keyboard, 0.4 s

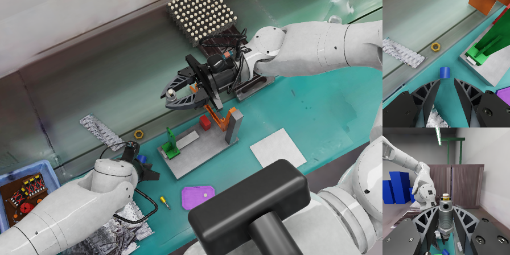R -46 769 358, -88 -1 -47, -47 0 88, 24. L -143 1016 276, 9 91 41, 98 0 -20, 39. Camera 1071, 0 93 36, 100 0 0

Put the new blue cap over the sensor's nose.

R> x24 L> a2 f7 w3
